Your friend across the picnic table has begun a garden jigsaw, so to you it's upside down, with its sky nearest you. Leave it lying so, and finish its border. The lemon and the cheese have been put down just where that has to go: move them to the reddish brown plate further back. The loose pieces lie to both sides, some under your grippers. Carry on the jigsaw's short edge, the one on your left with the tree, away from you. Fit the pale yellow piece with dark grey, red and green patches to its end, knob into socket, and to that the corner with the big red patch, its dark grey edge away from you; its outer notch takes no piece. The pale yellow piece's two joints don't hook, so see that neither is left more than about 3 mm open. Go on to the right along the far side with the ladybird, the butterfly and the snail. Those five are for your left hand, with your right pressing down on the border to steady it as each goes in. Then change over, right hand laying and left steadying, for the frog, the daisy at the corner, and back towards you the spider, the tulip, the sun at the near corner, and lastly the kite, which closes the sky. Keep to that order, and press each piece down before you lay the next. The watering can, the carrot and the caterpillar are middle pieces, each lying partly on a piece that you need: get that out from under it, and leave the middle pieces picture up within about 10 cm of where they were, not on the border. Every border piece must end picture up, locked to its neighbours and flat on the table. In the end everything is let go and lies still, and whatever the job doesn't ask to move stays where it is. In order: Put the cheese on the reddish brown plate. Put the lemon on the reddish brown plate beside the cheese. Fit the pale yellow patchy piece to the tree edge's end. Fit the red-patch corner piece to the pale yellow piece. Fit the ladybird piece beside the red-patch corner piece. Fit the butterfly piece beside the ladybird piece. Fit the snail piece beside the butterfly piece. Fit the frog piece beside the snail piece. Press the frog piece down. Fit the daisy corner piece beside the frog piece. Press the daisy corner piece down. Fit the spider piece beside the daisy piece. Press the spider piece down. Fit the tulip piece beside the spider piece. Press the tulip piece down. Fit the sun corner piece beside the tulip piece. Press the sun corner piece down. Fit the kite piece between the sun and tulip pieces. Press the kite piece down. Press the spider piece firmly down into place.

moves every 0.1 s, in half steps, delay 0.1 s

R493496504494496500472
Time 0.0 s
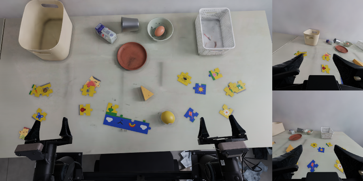C578 R572659259491518598600499509100 L422662258494524597599489508100

R486490508489492500472
R474482517479486498486
R465476524475484500500
R459478532472482497500
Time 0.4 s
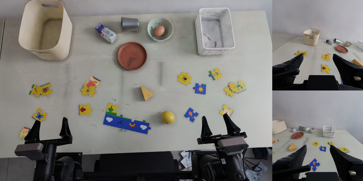C578 R569658260487527595599501514073 L422662258494524597599489508100

R456484535470482496500
R450492541469482494500
R446496545469482494500
R440504548470482493500
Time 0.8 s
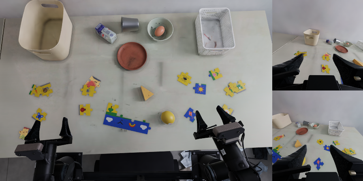C578 R561656266477543587597502524073 L422662258494524597599489508100

R439510549472482491500
R436518549473482490500
R433524549475484489500
R450520535480488491500
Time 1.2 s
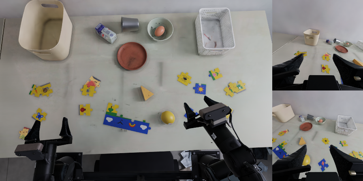C578 R551658274471558576594503533073 L422662258494524597599489508100

R450524532483490491500
R445532532480486489500
R448528529483488491500
R446536528483488491500
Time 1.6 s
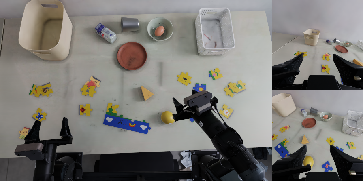C578 R542663280470568566592503539073 L422662258494524597599489508100

R440544525482488490500
R442542524483488491500
R440546522483488491500
R441552520483488489500
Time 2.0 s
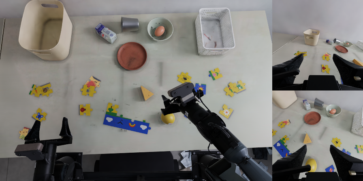C578 R533670284470577557589502545073 L422662258494524597599489508100

R438558517483488489500
R439562512483488489500
R445560510486490489500
R453554507487490490500
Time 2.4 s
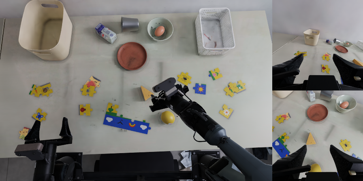C578 R523680287471583547586502550073 L422662258494524597599489508100

R460546505490492490500
R475532503493494493500
R479526501494494494500
R483524500494496494500
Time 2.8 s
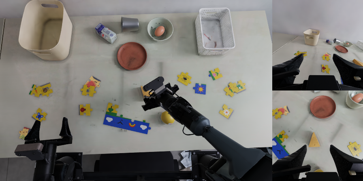C578 R517687287473587541584501554073 L422662258494524597599489508100

R483522500496496496500
R484520499496496496500
R486518500496496496500
R486516500
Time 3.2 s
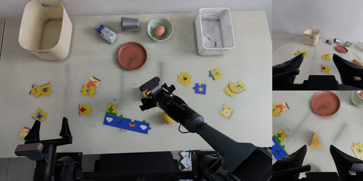C578 R515691287474589538583501555073 L422662258494524597599489508100

R487516499497496497500
R487516499497498497500
R490512501
R493506501
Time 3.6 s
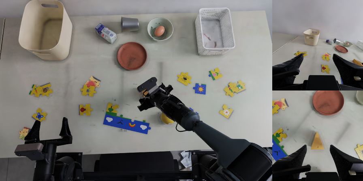C578 R513693287475590536583501556073 L422662258494524597599489508100

R496502501
hold
hold
hold
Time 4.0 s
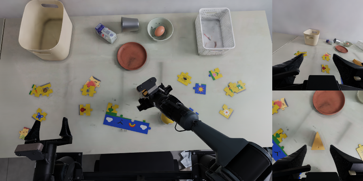C578 R513694287475590536583501556073 L422662258494524597599489508100

hold
hold
hold
hold
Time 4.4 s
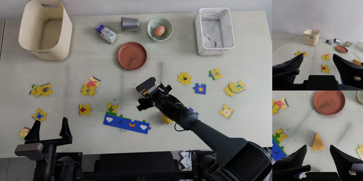C578 R512694287475590536583500556073 L422662258494524597599489508100

R496512507499498499500
R490526513499496499500
R489534514
R486536514
R487528513
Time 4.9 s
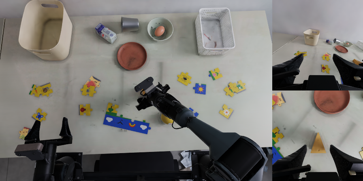C578 R511698288476591534581499558073 L422662258494524597599489508100

R490520510
R494508508504498504495
R497502506504500504495
R499500504503500503492
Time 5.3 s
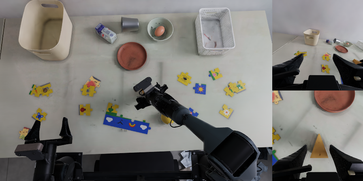C578 R510702289475591534581500558069 L422662258494524597599489508100

R500502500501500501492
R501502499501500501492
R501502499501500501492
R503502500500500500492
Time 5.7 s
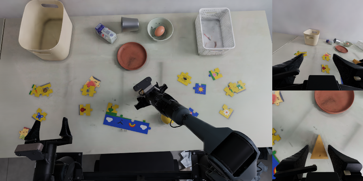C578 R510702290475590535581500558058 L422662258494524597599489508100

R500500500500500500492
R500500500500500500492
R500500500500500500492
R500500500500500500492
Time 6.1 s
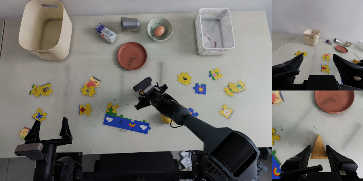C578 R510702290475590535581500558046 L422662258494524597599489508100

R500500500500500500492
R500500500500500500492
R500500500500500500492
R500500500500500500495
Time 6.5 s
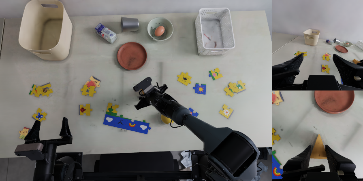C578 R510702290475590535581500558042 L422662258494524597599489508100

R500500500500500500495
R500486500500500500506
R500472500
R501454499
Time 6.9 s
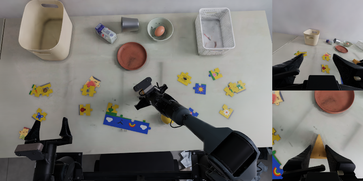C578 R510702289475590535581500559042 L422662258494524597599489508100

R500438500
R499450501
R499468501
R500484500
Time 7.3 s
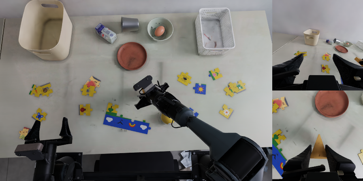C578 R510695289475590535581499559042 L422662258494524597599489508100

R500488500
R499488501
R499488501
R499488501
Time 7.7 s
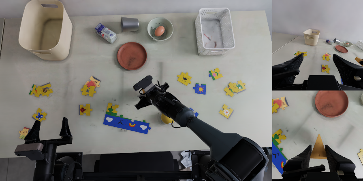C578 R510695289475590535581500559042 L422662258494524597599489508100

R499492501
R500496500
hold
hold
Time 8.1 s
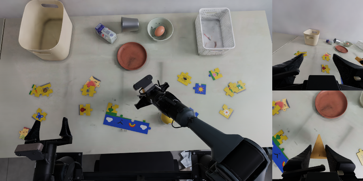C578 R510694289475590535581500559042 L422662258494524597599489508100

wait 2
R489500525500496500500
R476498549500492500500
R467500569500490500500
R467508575500488500500
R467512575500488497500
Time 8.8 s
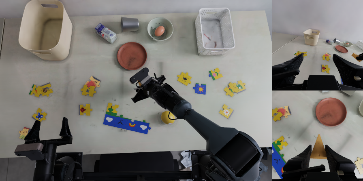C578 R505692298472589535578500562042 L422662258494524597599489508100

R479512549499492499500
R479512549497492497500
R474512556497490497500
R469510571497490497500
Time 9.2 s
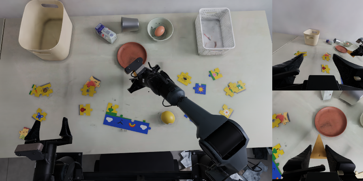C578 R500692308470589534575500566042 L422662258494524597599489508100

R480510548497492497500
R479510549497492497500
R476512558497492497500
R470510572499490499500
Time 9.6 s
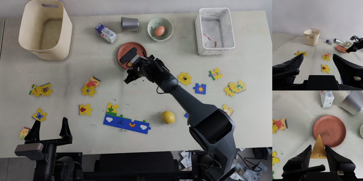C578 R495692318469589532571499570042 L422662258494524597599489508100

R481512549499492499500
R481512547497492497500
R476512552497492497500
R479528544497494497500
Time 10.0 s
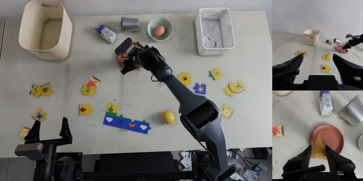C578 R490692329467589531568499574042 L422662258494524597599489508100

R487544524
R497548508
R500544503
R500528503
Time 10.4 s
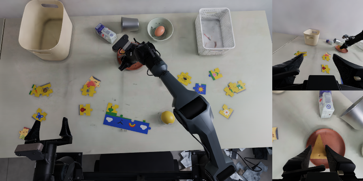C578 R488697333468590529566499575042 L422662258494524597599489508100

R499520504
R499516504501502501514
R499516504501502501513
R500516503500502500507
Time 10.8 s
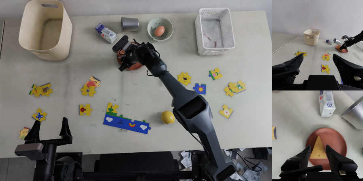C578 R488698333468590529566499575050 L422662258494524597599489508100

R500512503
R500490500
R500468500
R507444493
R514424486
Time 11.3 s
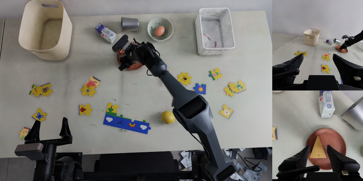C578 R488697333467590529566499575054 L422662258494524597599489508100

R527442470
R538468454500504500500
R547494439500504500534
R548506435501506501534
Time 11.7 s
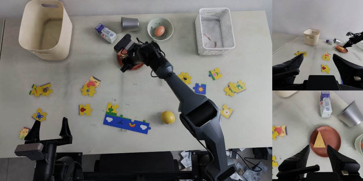C578 R492687326468590528567500575061 L422662258494524597599489508100

R544502437503506503519
R543498438503506503500
R541496437504504501500
R538496437504504501500
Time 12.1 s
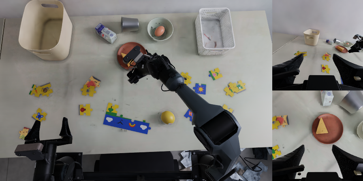C578 R501688315469591528569500573087 L422662258494524597599489508100

R539498434503504503500
R541498434503506503500
R539500434503504503500
R537500432503504503500
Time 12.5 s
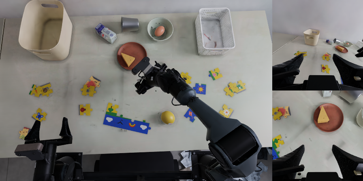C578 R509688303470591530570500571087 L422662258494524597599489508100

R539500431503506503500
R539500431503506503500
R539502431503506503500
R541502431
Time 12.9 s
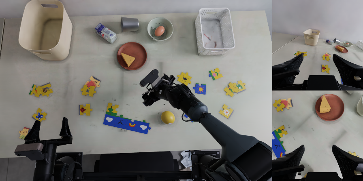C578 R517688291470590531573500569087 L422662258494524597599489508100

R540502432501504501500
R541502431501504501500
R543502429501506501500
R541502431
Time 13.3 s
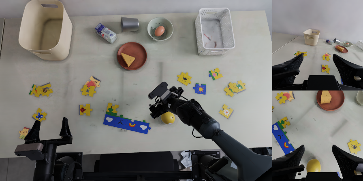C578 R524688279470590532575501567087 L422662258494524597599489508100

R541502434501504499500
R538502439
R533504448503502500500
R529504455
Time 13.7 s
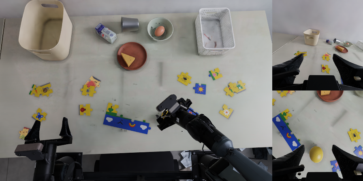C578 R531687268471590533576501565087 L422662258494524597599489508100

R520504469
R516502476501502499500
R513502479
R513504479
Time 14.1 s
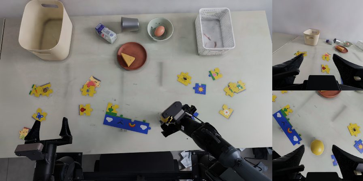C578 R534687263471590534577501564087 L422662258494524597599489508100

R514506477
R514506477
R514506477
R514506480
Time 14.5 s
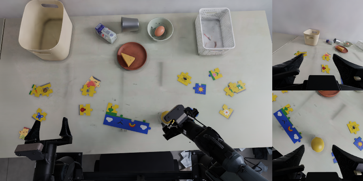C578 R536687260471589535578501563087 L422662258494524597599489508100

R513508482
R509508486
R506506492
R504506493
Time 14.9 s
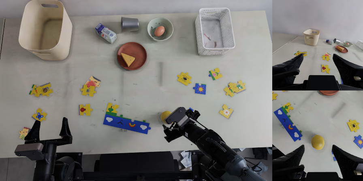C578 R537687258471589535578501563087 L422662258494524597599489508100

R506506494
R506506494
R504504496
R503502497
hold
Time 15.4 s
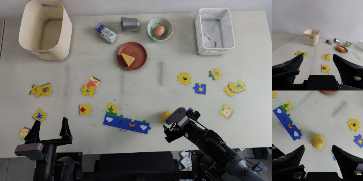C578 R538688258472590534577500563087 L422662258494524597599489508100

hold
hold
R490520510
R479540521
R474554528
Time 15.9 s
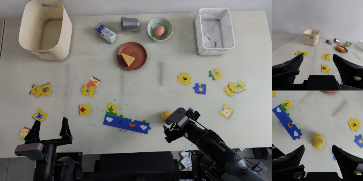C578 R537689258473590533577500564087 L422662258494524597599489508100

R474558528
R482548521
R489538514
R493522510503502503495
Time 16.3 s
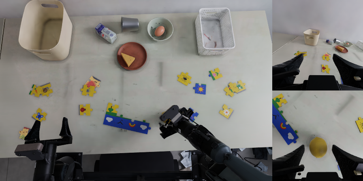C578 R535698261473590533577500564087 L422662258494524597599489508100

R494510506503502503495
R496504504501500501492
R497504503501500501492
R497504503501500501492
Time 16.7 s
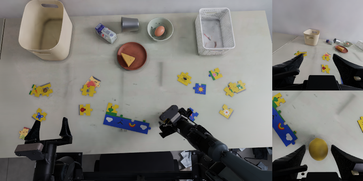C578 R534700261472590534577500563078 L422662258494524597599489508100

R497504503501500501492
R497502503500500500492
R499502501500500500492
R499500501500500500492
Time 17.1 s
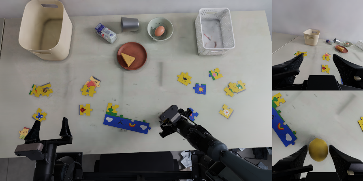C578 R534700262472590534577500563066 L422662258494524597599489508100

R499498501500500500492
R499498501501500501492
R499498501500500500492
R499500501500500500492
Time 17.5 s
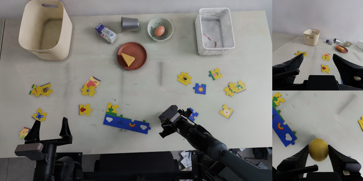C578 R534700262472590534577500564056 L422662258494524597599489508100

R499500501500500500492
R499498501500500500495
R499498501500500500495
R500486500500500500506
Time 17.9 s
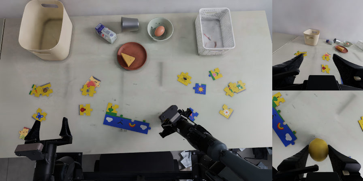C578 R534700262472590534577500564056 L422662258494524597599489508100

R500472500
R500454500
R501442499
R503458497
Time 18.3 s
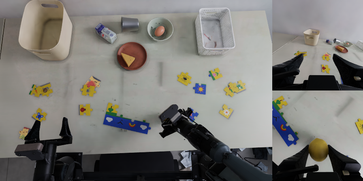C578 R534696262472590534577500564056 L422662258494524597599489508100

R506478497
R504492499
R503494500
R500492500
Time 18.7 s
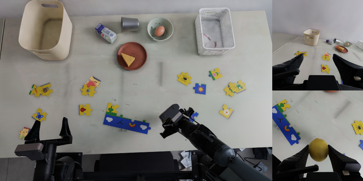C578 R534693262472590534577500564056 L422662258494524597599489508100

R500492500
R501494501
hold
hold
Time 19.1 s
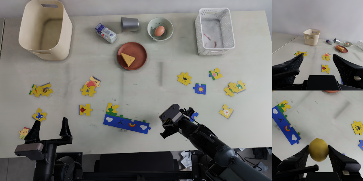C578 R534692261472590534577500564056 L422662258494524597599489508100

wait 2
R490498524501506501500
R480498548501512501500
R473498569500518503500
R470500580501520501500
